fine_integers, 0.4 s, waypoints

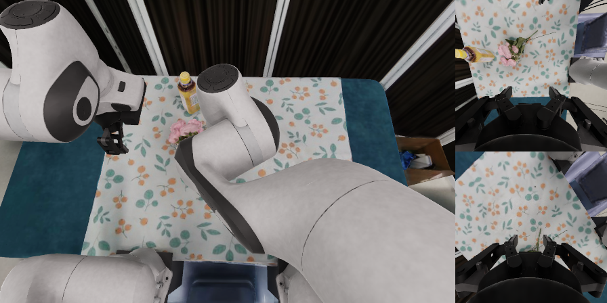R 320 -20 202, -4 -12 -99, -81 58 -4, 59. L 329 244 308, -2 0 -100, -100 1 2, 85. Camera 76 -10 860, 36 2 -93, 4 -100 0
31974,-2043,20211,13913,-27120,1333,5935,32911,24444,30823,21974,-22289,-255,8494

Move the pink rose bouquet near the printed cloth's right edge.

32677,4381,10009,10166,-27955,840,4742,32910,24444,30823,21974,-22289,-255,8494
